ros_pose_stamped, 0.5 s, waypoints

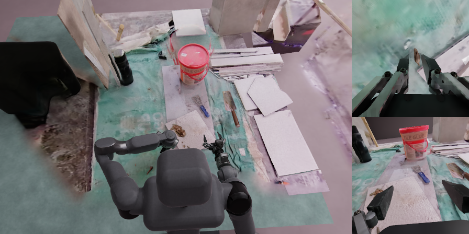R 419 -214 197, 95 14 -28, 15 -99 0, 88. L 384 82 12, 8 11 -99, 80 -60 0, 22. Camera -103 18 1442, 47 -1 -88, -5 -100 -2
right_pose: {position: {x: 0.4188, y: -0.2140, z: 0.1970}, orientation: {x: -0.798, y: -0.061, z: -0.598, w: 0.045}}
right_gripper: {position: 0.0882}
left_pose: {position: {x: 0.3839, y: 0.0820, z: 0.0117}, orientation: {x: -0.892, y: -0.447, z: -0.062, w: 0.029}}
left_gripper: {position: 0.0224}

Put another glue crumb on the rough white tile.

left_pose: {position: {x: 0.3840, y: 0.0819, z: 0.0088}, orientation: {x: -0.892, y: -0.446, z: -0.064, w: 0.031}}
left_gripper: {position: 0.0000}
